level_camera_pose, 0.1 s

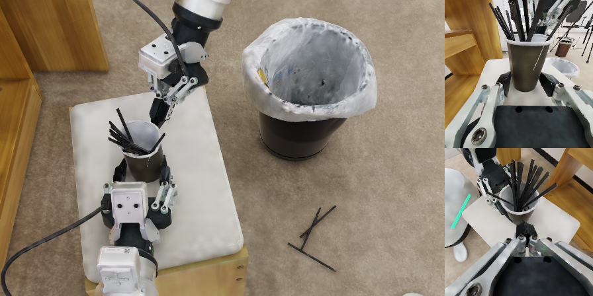R -98 654 423, -37 77 -52, -81 0 58, 0. L -112 683 389, -1 23 97, 100 0 1, 55. Camera 1138, 0 86 52, 100 0 0
R475664356463577448419500558000 L472671347499523597600500501055

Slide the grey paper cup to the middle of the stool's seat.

R476663357463577448418500558000 L472671347500523597600500500051
